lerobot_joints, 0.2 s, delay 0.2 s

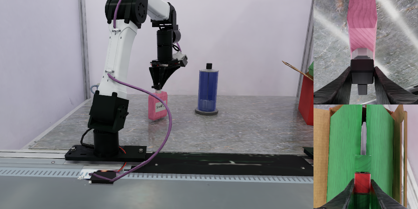R joints -22 83 92 -49 1 -1, 357 -453 306, 71 -29 -64, -37 -93 1, 14. L joints -23 111 99 -75 0 17, 324 181 136, 6 -3 -100, -63 -77 -1, 22. Camera -551 157 300, 96 4 -26, 4 -100 0
{"right_j1.pos": -22.2, "right_j2.pos": 83.1, "right_j3.pos": 92.4, "right_j4.pos": -49.0, "right_j5.pos": 1.0, "right_j6.pos": -0.6, "right_grip.pos": 16, "left_j1.pos": -22.6, "left_j2.pos": 110.6, "left_j3.pos": 99.5, "left_j4.pos": -74.9, "left_j5.pos": 0.2, "left_j6.pos": 16.6, "left_grip.pos": 25}

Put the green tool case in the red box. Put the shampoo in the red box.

{"right_j1.pos": -22.2, "right_j2.pos": 83.1, "right_j3.pos": 92.4, "right_j4.pos": -48.9, "right_j5.pos": 1.0, "right_j6.pos": -0.7, "right_grip.pos": 0, "left_j1.pos": -22.6, "left_j2.pos": 109.5, "left_j3.pos": 96.4, "left_j4.pos": -72.2, "left_j5.pos": 0.9, "left_j6.pos": 15.8, "left_grip.pos": 0}
